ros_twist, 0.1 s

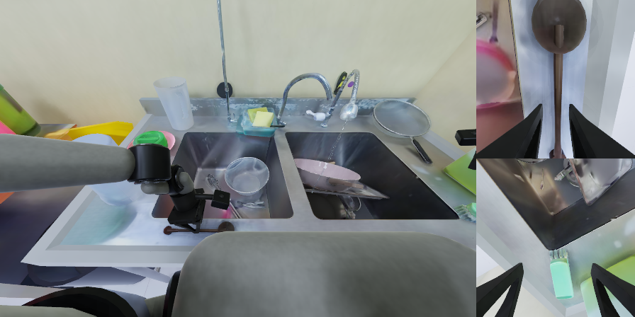R 305 -570 151, 2 -1 -100, 85 -53 2, 71. L 224 179 27, -27 -14 -95, -96 1 28, 28. Base. Camera 64 61 463, 70 0 -72, 0 -100 0

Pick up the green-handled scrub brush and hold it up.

right_twist: {linear: {x: -0.015, y: -0.052, z: -0.025}, angular: {x: -0.18, y: 0.05, z: 0.30}}
right_gripper: {position: 0.072}
left_twist: {linear: {x: 0.000, y: -0.036, z: 0.043}, angular: {x: -0.22, y: 0.07, z: -0.12}}
left_gripper: {position: 0.036}
cmd_vel: {linear: {x: 0.000, y: 0.000}, angular: {z: 0.00}}
